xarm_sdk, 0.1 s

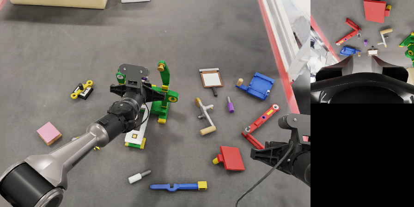R 278 -313 229, 60 0 -80, 3 100 2, 33. L 529 20 156, 86 -17 -48, 20 98 0, 22. Camera 22 -23 795, 56 0 -83, 1 -100 0
right.set_servo_cartesian([277.7, -312.6, 229.3, 178.5, 37.0, 177.2])
right.set_gripper_position(322)
left.set_servo_cartesian([529.4, 19.6, 156.3, 179.8, 61.3, 168.5])
left.set_gripper_position(217)

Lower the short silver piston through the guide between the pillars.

right.set_servo_cartesian([278.0, -309.8, 228.6, 180.2, 36.5, 180.0])
right.set_gripper_position(324)
left.set_servo_cartesian([529.1, 21.2, 153.4, 179.8, 60.8, 168.6])
left.set_gripper_position(342)
